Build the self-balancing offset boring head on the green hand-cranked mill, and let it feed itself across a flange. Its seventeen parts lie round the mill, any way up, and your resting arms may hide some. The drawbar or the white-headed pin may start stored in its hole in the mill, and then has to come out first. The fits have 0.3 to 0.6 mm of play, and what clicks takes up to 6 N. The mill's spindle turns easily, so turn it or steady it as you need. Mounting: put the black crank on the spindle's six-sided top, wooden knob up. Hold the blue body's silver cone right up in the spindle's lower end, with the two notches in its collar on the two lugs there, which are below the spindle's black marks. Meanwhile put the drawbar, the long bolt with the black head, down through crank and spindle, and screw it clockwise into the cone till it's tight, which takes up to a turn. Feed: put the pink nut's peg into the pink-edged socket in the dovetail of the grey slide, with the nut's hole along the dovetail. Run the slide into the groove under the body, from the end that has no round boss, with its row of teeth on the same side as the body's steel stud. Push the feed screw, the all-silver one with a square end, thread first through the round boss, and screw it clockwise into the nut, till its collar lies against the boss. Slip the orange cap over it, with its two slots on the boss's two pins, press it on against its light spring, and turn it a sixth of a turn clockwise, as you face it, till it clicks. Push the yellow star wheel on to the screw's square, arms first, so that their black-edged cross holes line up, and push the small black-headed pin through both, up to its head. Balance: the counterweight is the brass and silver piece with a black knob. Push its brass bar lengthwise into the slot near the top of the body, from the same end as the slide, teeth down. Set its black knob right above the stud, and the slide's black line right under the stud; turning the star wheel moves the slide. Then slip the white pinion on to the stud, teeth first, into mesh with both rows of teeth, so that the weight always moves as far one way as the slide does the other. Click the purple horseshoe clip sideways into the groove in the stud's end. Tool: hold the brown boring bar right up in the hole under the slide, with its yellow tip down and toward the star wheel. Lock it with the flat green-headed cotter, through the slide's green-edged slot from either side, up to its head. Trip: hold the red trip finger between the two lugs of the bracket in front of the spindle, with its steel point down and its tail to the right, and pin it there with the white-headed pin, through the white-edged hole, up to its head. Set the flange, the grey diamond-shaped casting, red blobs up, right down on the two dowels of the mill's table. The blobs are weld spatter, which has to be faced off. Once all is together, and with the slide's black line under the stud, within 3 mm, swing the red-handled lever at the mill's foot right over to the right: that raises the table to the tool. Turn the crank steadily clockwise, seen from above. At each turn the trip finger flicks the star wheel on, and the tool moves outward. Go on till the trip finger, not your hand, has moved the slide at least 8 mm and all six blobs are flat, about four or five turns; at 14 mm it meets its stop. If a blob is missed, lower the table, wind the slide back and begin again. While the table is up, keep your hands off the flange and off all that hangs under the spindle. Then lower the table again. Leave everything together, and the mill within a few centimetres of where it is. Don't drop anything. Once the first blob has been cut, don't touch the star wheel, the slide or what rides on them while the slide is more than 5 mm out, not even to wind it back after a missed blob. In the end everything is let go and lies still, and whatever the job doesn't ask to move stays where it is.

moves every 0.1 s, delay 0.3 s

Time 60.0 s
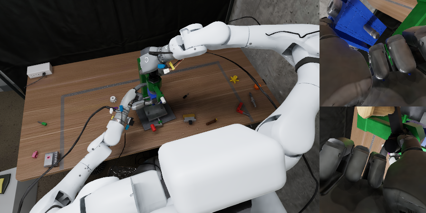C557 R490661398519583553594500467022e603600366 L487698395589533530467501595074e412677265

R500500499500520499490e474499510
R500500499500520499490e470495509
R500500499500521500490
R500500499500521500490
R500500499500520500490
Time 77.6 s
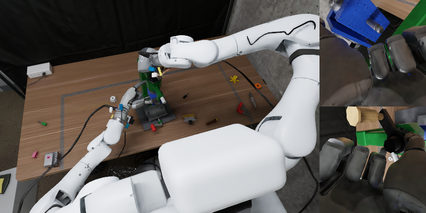C557 R490662397533582546581500441043e595592367 L487696396590532531468500595092e412676265

L500504499
L500503499
L500503499
L501502499
L501502499
L501502499
L501502498
L501502498
L501502499
L500502499
L500502499
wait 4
L489501496
L478501492
L464501490
L458501488
L452506484498496502500
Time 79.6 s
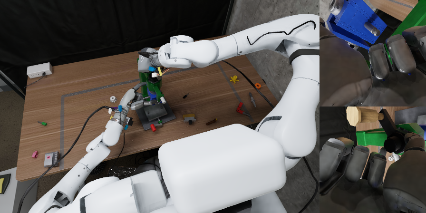C557 R490662397533582546581500441043e595592367 L483697394590532530468501595092e410674263

L450510481496493504500
L446514476494489506489
L444515473493487506489
L443518470492487507488e487452477
L444519469492487507494e490449486
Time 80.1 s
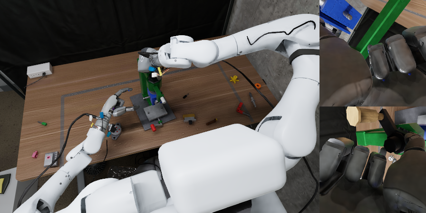C557 R490662397533582546581500441043e595592367 L460700386585537537459504591089e403660256

L444519469492486506490
L446520469491487506493
L441521468491486506490
L428522465490483508494e520505442
L419523461489481509491e526514434
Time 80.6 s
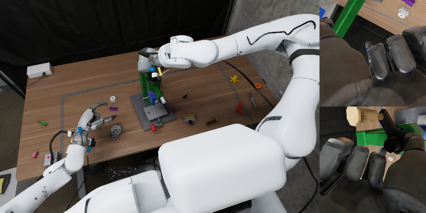C557 R490662397533582546581500441043e595592367 L432708372571551549439509578067e401642242

L416519462491479508493
L430512470493483506490
L439512473493485506494
L438515472493485507491e512503481
L438515472493485507494e511505484
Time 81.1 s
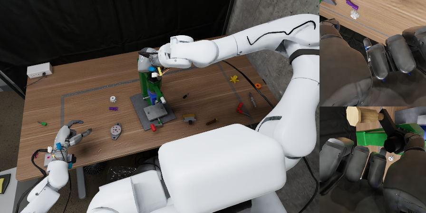C557 R490662397533582546581500441043e595592367 L402718358551565556420512559050e407643226

L438514473493485506500
L438512475493485506500
L438514473493485507500
L437515472493486507500
L439514474494486506500
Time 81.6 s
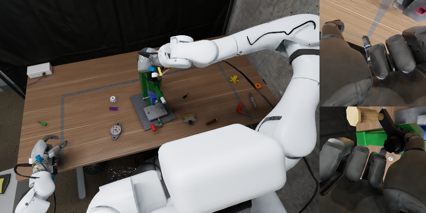C557 R490662397533582546581500441043e595592367 L373726344529577556407509536041e410643220

L441514475494486506500
L456510482495489505500
L468507487496492504500e500509505
L484502496498497502500e501507502
L494500499
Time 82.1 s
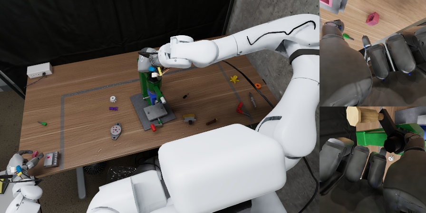C557 R490662397533582546581500441043e595592367 L344734330507586551401501512041e410645222

L499499501
hold
hold
hold
hold
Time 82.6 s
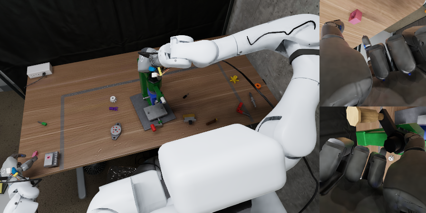C557 R490662397533582546581500441043e596591366 L341735330505587550401500510041e410646222

R496490494
R492481489
R496467492505491499500
R504459498509482499500
R514462507511476499500
R519469511512473499500
R523481513512473498500
R524489513512474498500
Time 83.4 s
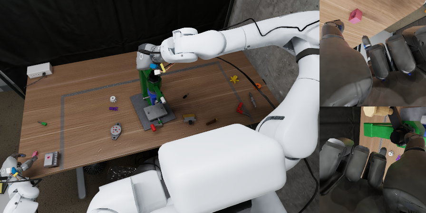C557 R490649395523577560592503461043e602590362 L341734330505587550401500510041e410646222

R523500512511474497500
R523507511510474497500
R519511509507479498500e518523492
R515512506505485499500e513520494
R506507502502493500500
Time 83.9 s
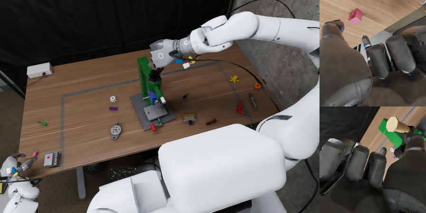C557 R500645401490561579599501511043e618595354 L341734330505587550401500510041e410646222

R502503499
hold
hold
hold
R493503506
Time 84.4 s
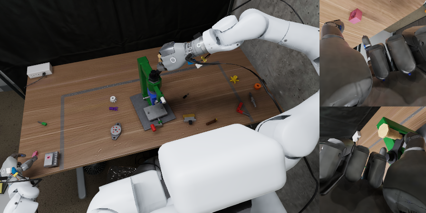C557 R504648402481558579597500524043e622601352 L341734330505587550401500510041e410646222

R488506511
R491506510
R493507508
R493506509
R493506508
R495506507
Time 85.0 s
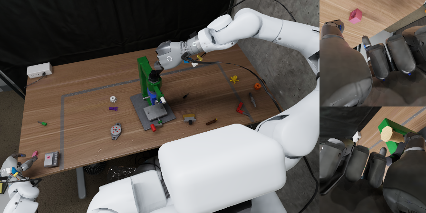C557 R500650406481557580597500524043e620600355 L341734330505587550401500510041e410646222

R497504504
R498503504
R498503505
R499505506
R499506506
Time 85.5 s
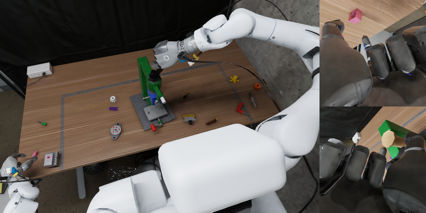C557 R498652409481557580597500524043e617601357 L341734330505587550401500510041e410646222

R499504504
R499502502
hold
hold
hold
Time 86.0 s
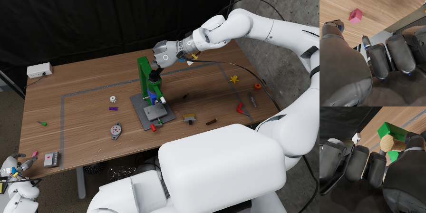C557 R498653411481558579597500524043e616601358 L341734330505587550401500510041e410646222

R500500500500500500492
R500500500500500500492
R500500500500500500484
R500500500500500500484
R500500500500500500484
R500500500500500500487
R500500500500500500490
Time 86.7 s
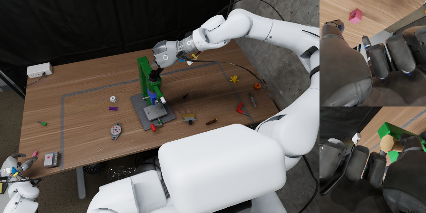C557 R498654411481558579597500524021e616601358 L341734330505587550401500510041e410646222

R500500500500500500494
R500500500500500500494
R500500500500500500494
hold
hold
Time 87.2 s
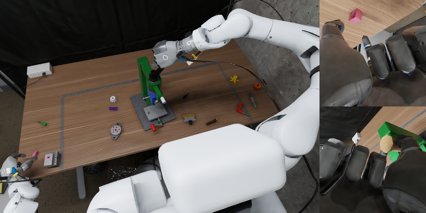C557 R497653411480558579597500524017e616601358 L341734330505587550401500510041e410646222

hold
R499500501
R497500503
R493500505
R489500506
R485500505
R483500505
R482500503
R481500501
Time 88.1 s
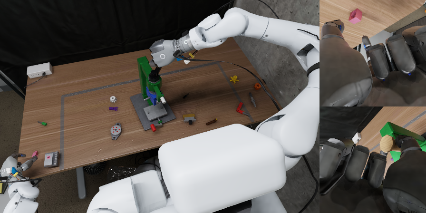C557 R493653413480558579597500524017e613600360 L341734330505587550401500510041e410646222

R481500498
R482500497
R483500494
R483500493
R485500491
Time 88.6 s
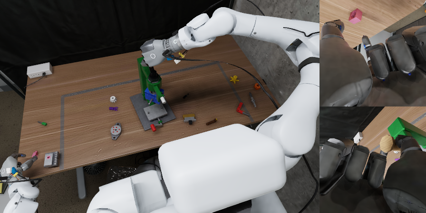C557 R484654412480558579597500524017e606599364 L341734330505587550401500510041e410646222

R488500492
R491500493
R494500496
R495500496e499505502
R495500496e499505502
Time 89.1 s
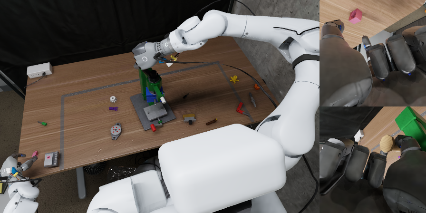C557 R478654408481558579597500524017e601598366 L341734330505587550401500510041e410646222

R494500494
R494500494
R495500494
R495500495
R496500496
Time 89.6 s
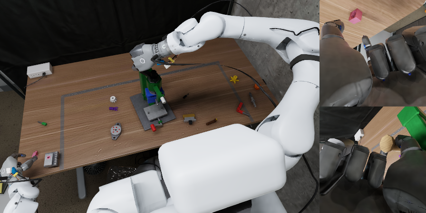C557 R477654406481558580597499524017e600598367 L341734330505587550401500510041e410646222

R497500498
R498500499
R498500499
R498500499
R498500499
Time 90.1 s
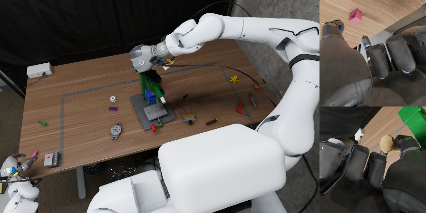C557 R476654405481558580597499524016e600598367 L341734330505587550401500510041e410647223

R498500499
R498500499
R498500499 L497508504
R498499499 L494516508501499500500
R498499498 L493520509
R498500499 L495518508
R498500499 L496514507
R498499499 L497507505
R498499499 L498505504
R498500499 L499505504
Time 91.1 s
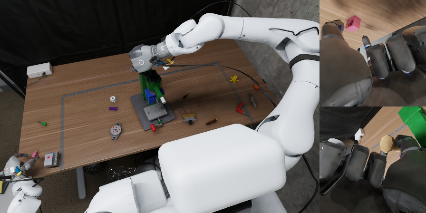C557 R476654405481558580597499524016e600598367 L339742333505586550400500509041e408651228

R498500499 L499507504
R498499499 L499504503
R498499499 L499504503
R498500499 L499505503
R498500499 L500507504
